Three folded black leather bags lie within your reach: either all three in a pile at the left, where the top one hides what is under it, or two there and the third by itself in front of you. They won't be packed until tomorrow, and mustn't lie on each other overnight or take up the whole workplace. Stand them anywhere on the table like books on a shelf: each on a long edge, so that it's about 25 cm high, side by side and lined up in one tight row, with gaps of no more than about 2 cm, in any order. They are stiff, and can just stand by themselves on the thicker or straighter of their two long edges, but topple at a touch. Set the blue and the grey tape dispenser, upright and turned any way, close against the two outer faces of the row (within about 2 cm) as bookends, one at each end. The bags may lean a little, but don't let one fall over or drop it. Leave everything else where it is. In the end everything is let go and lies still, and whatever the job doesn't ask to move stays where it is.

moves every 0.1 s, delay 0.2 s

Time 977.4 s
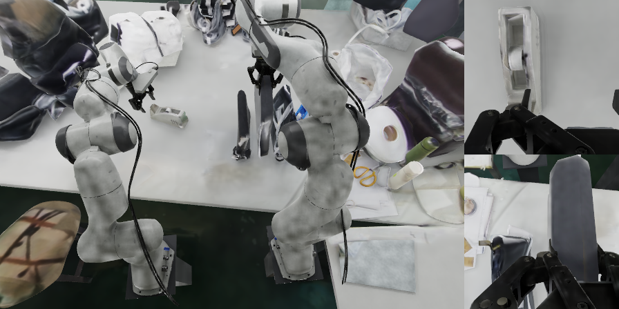C561 R528678413501588453400501499039e552629334 L390745459523597492462501407088e396655350

R506534529499497499490 L526510538499497499500
R506523522499497499490 L520509531499497499500
R506518519500497499490 L513509523
R505514517500497499490 L507508516
R505512516500497499490 L503506512
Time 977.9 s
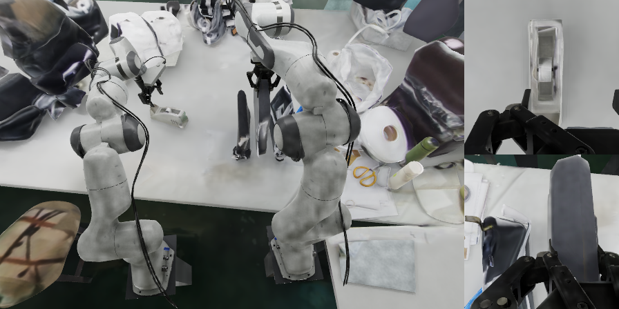C561 R528691422501588453400501499039e551633341 L398746468524597492464501407088e397664356

R505511514499497499490 L503505509
R506510513499497499490 L503505508
R506509511499497499490 L503506507
R506508510499497499490 L502505508
R506507509499497499490 L501502508
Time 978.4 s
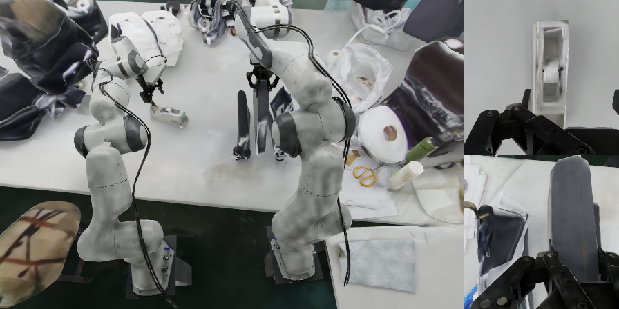C561 R528696426501588453400500499039e550636345 L398747469525596491465500406088e397668358

R505506508499497499490 L501497507
R505506508499497499490 L500495504
R505504506499497498490 L499494502
R506502504499497498490 L498496500
R506501503499497498490 L498499498
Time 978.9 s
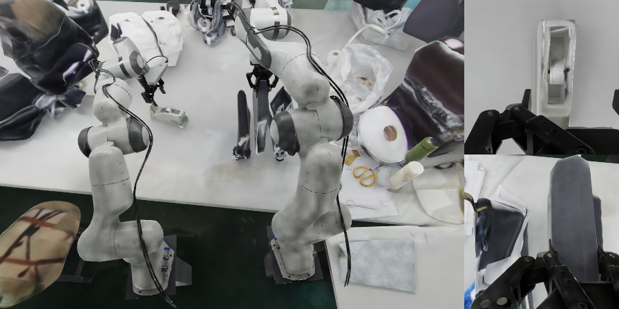C561 R528698429501588453400500499039e550638348 L399748472525596491466501406088e398671359

R505499502 L499501498
R505499501 L500501498
R505499501 L500501498
R504499499 L500501498
R503499498 L500501498
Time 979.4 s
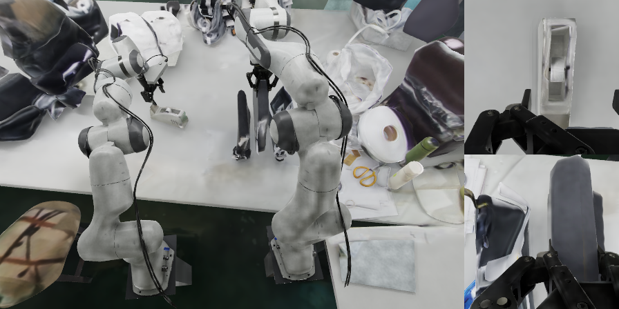C561 R529698430502588453400501498039e550638349 L399747472525597492466501406088e398671359

R501499497 L500501498
R500499497 L500501498
R500499498
hold
hold
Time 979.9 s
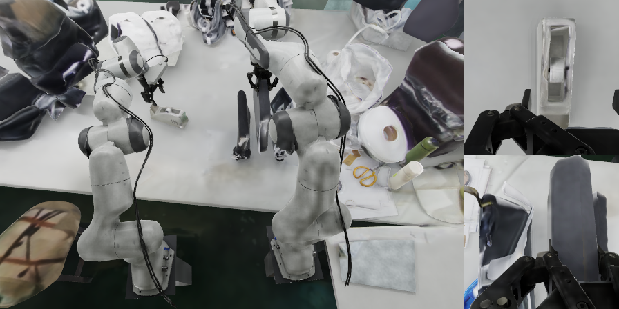C561 R529698430503588452400502496039e549639349 L399748471525596491466500406088e398671359

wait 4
R502515500 L501513501
R504530500501501500490 L501529503
R505538501 L501537505
R506547501 L503543507
R507550500 L504545509
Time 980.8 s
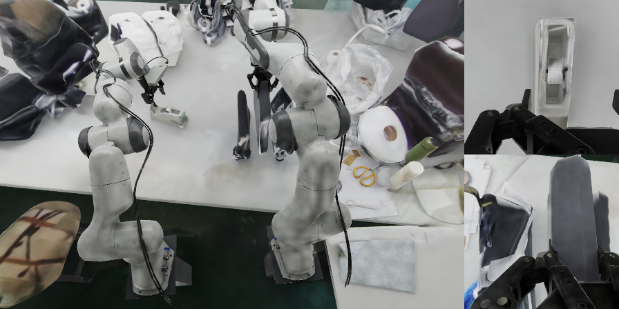C561 R530703430503588452400502497039e549639350 L399752470525596490466499406088e398672360

R506546499 L504540509
R506547498503500500490 L504535508
R506548498 L505529507
R506543498 L505524507
R505537497 L506525506
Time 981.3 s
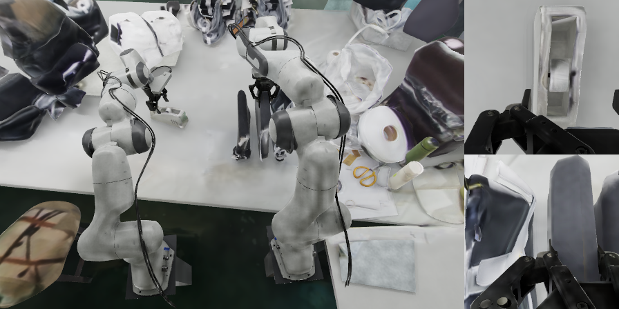C561 R533720431503588452400502497039e549640350 L400766471525596490467499406088e398676361

R505531497 L507528505
R504526498 L507532505
R504523498 L508534504
R504521499 L506526505
R504521499 L504517506
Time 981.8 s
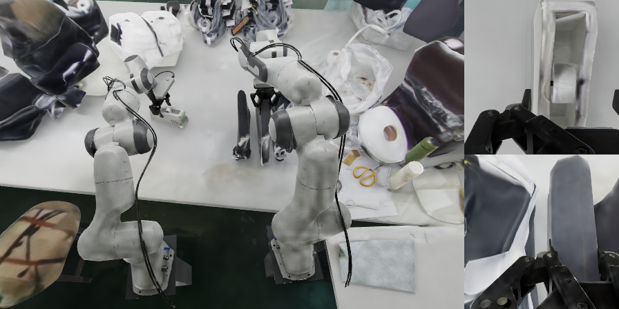C561 R535731431504588452400502497039e550640351 L402774470525596490467499406088e399678362

R503516499 L503509507502501500460
R501511498 L502505507503501500460
R500509500 L502504507503501500460
R500509500 L501505506502501500460
R500509500 L500506501500501500460
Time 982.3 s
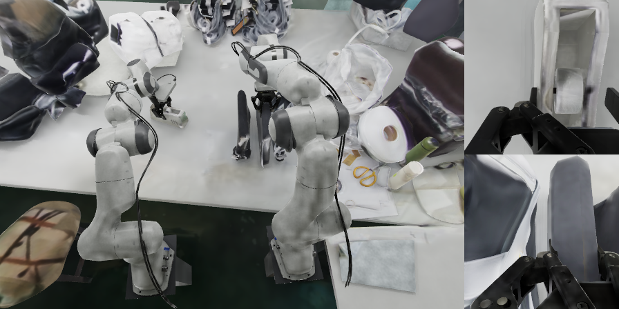C561 R535734431504588452400502496039e550641351 L403777471525597492467500406066e399679362

R500509500 L500506499499501500460
R500509500 L500506499499501500460
R500508501 L500506499499501500460
R500507502 L500506499
R500506504 L500506499
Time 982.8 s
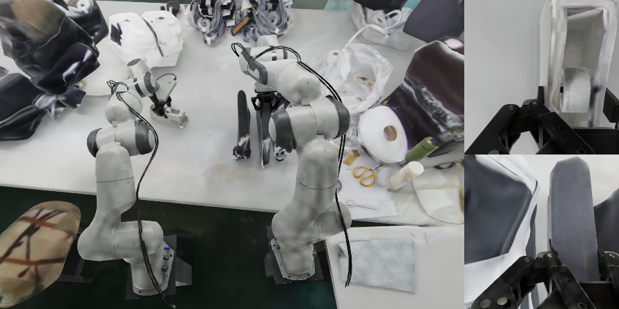C561 R536735430504588452400502496039e550640351 L403777472525597492467501406061e400679362

R500506504 L500506499
R500506504 L500506499
R500506504501501499514 L500506499
R500506504501501499514 L500506499
R500506504501501499514 L500506499
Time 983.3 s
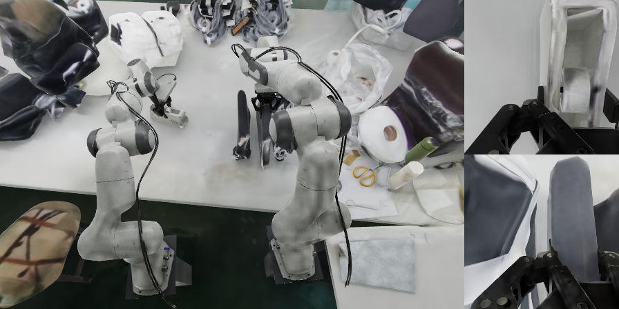C561 R536735430503588453400502496039e550639350 L403777472525597492467501406061e400679362

R500504500499501499507 L500506499
R500501497 L500506499
R499499497 L500506499
R500500500500500500500 L500500500500500500490
R500500500
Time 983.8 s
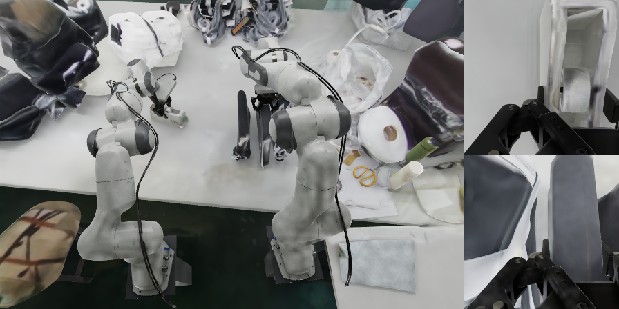C561 R536737431503589455400502497052e550640350 L403777472525597492467501406061e400679362

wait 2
R500498499499500500508 L500504500
R500497498498501499508 L500507499499501500490
R499480504498501499514 L500493499
R499463509498501499508 L500480499
R498447514499501499513 L500467499
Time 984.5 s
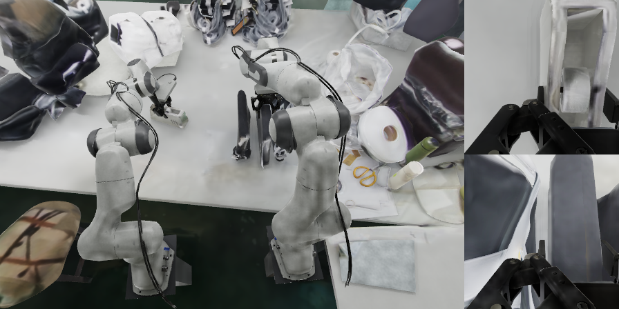C561 R536737431504589455400502497063e550640350 L403777472525597492467501406061e400679362

R498439517499501499508 L501454498
R499440513499500500514 L506449495499499500490
R500444509498500500508 L511445494500498500490
R501450505498500500505 L515442493501496500490
R505453501 L526446484501494500490
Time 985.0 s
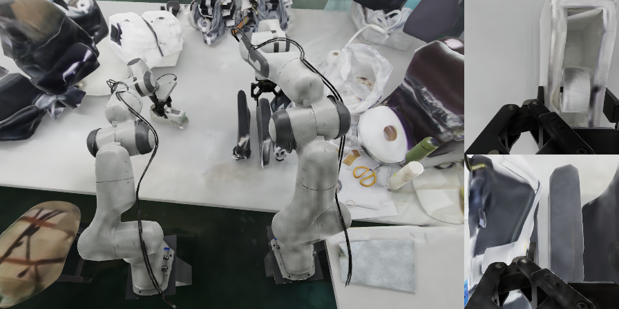C561 R536717435504590456400503497085e550640350 L404775471525596491466500406061e400677362

R508455497 L535452476501491500490
R511456494 L542458472501490500490
R517461493502500501500 L546462469502489500490
R523465492505499501500 L546463468502488499490
R529467489507498501500 L545464467503487499490
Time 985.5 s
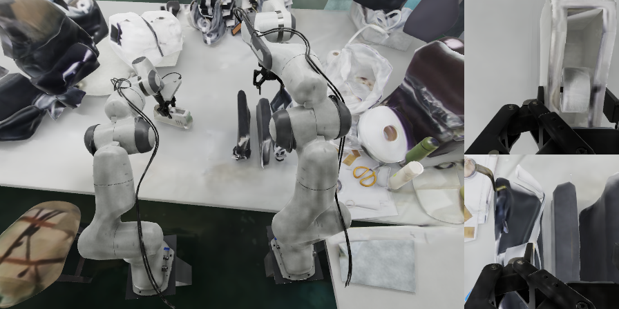C561 R539701435504590456400504499085e551639349 L415771465524597490470498404061e404668358

R535471487510497502500 L543463467503487499490
R538477487513497503500 L542462467503487499490
R541482486515497504500 L542462468503487499490
R542485483516497504500 L542462469503487499490
R542487482516497503500 L543462470504487499490
